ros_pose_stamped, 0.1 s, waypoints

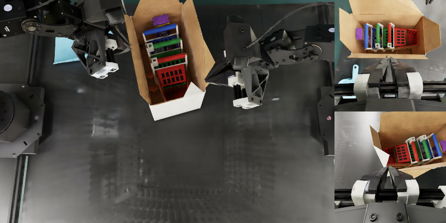R 50 -67 220, -4 71 -70, 100 6 0, 0. L 112 115 250, 15 -55 -82, -96 -27 0, 0. Camera -165 8 802, 24 3 -97, 1 -100 -3
right_pose: {position: {x: 0.0501, y: -0.0670, z: 0.2204}, orientation: {x: -0.633, y: -0.672, z: -0.265, w: 0.278}}
right_gripper: {position: 0.0000}
left_pose: {position: {x: 0.1116, y: 0.1153, z: 0.2498}, orientation: {x: 0.760, y: -0.576, z: 0.238, w: 0.183}}
left_gripper: {position: 0.0000}

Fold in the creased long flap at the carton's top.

right_pose: {position: {x: 0.0888, y: -0.0857, z: 0.2386}, orientation: {x: -0.637, y: -0.665, z: -0.271, w: 0.280}}
left_pose: {position: {x: 0.1117, y: 0.1153, z: 0.2500}, orientation: {x: 0.759, y: -0.577, z: 0.239, w: 0.184}}
